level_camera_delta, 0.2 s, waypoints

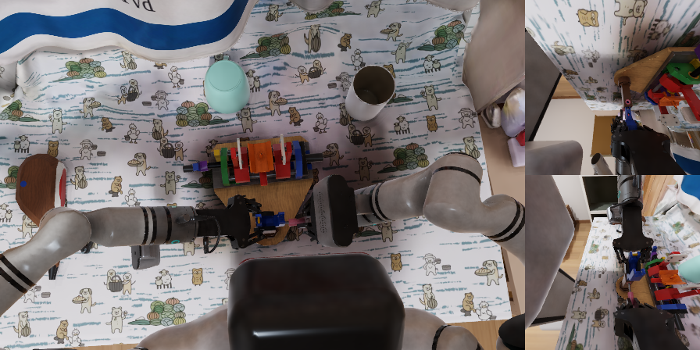R 75 856 93, -50 86 -4, -8 -1 100, 12. L 5 813 86, 86 50 8, -9 -1 100, 20. Camera 964, 0 98 20, 100 0 0

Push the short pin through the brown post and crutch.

R495499499500500500488 L500500500500500500480
